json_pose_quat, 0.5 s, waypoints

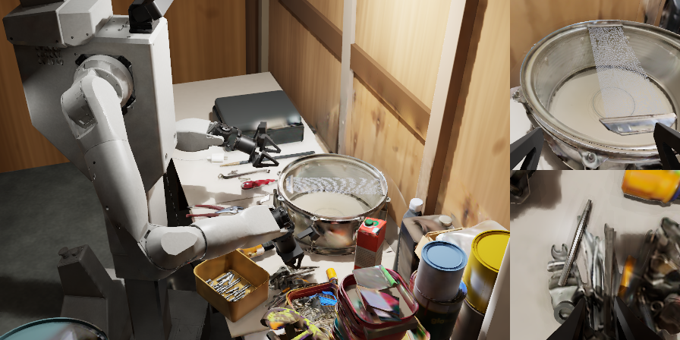R 542 -120 62, 29 16 -94, 47 -88 -1, 24. L 450 240 226, 93 -2 -36, -2 -100 2, 89. Camera 580 -1529 1383, -10 82 -56, 99 12 0
{"right": {"position": [0.542, -0.120, 0.062], "rotation": [0.044, -0.957, -0.237, -0.160], "gripper": 0.024}, "left": {"position": [0.450, 0.240, 0.226], "rotation": [0.012, 0.824, -0.002, 0.567], "gripper": 0.089}}

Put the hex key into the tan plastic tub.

{"right": {"position": [0.550, -0.125, 0.052], "rotation": [0.041, -0.957, -0.235, -0.165]}, "left": {"position": [0.451, 0.238, 0.227]}}
